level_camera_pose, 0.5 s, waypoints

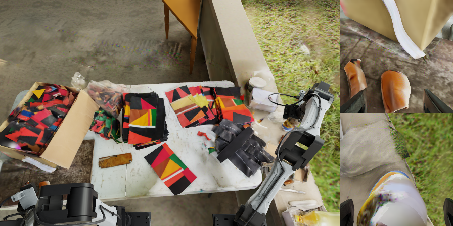R 587 873 552, 13 97 22, 93 -4 -36, 87. L -515 889 227, -36 44 82, 91 -1 41, 54. Camera 970, 0 83 56, 100 0 0
R647718388513597522593496464087 L371722307464544582591499541054

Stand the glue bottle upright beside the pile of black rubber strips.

R647719388513597521593496463087 L371722307464544582591499541055
